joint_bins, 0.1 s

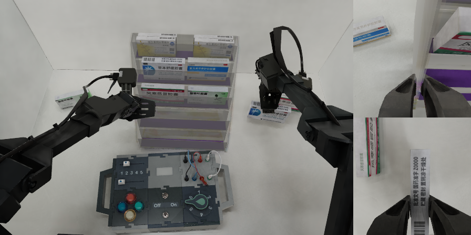R joints 7 37 -14 -18 73 116, 489 -285 120, -6 -29 -96, -98 19 0, 20. L joints -22 13 24 20 26 -37, 440 154 150, 48 -2 -88, -2 -100 2, 4. Camera 14 7 862, 49 2 -87, 3 -100 0

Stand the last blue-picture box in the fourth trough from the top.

133 117 136 127 135 127 56 128 128 128 128 128 128 1
